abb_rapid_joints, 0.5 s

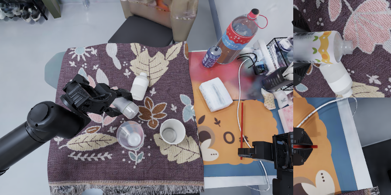R joints -55 -110 84 -139 34 -33 59, 173 -348 64, 0 0 -100, 27 96 0, 6. L joints -43 61 -53 -128 166 -11 73, 390 114 109, 5 -41 -91, 66 -67 34, 62. Camera 188 37 761, 33 -2 -94, -6 -100 0
T_ROB_R: MoveAbsJ [-54.8,-109.9,84.1,-139.2,33.7,-33.4,58.7], vmax, fine, tool0;
T_ROB_R: g_MoveTo 6.4;
T_ROB_L: MoveAbsJ [-42.8,61.0,-53.2,-127.7,166.2,-10.5,72.9], vmax, fine, tool0;
T_ROB_L: g_MoveTo 62.1;

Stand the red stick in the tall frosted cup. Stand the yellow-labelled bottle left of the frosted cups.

T_ROB_R: MoveAbsJ [-56.5,-108.0,77.7,-137.3,17.5,-36.2,67.1], vmax, fine, tool0;
T_ROB_R: g_MoveTo 0.0;
T_ROB_L: MoveAbsJ [-42.0,65.5,-52.1,-128.7,163.8,-3.4,68.9], vmax, fine, tool0;
T_ROB_L: g_MoveTo 49.2;
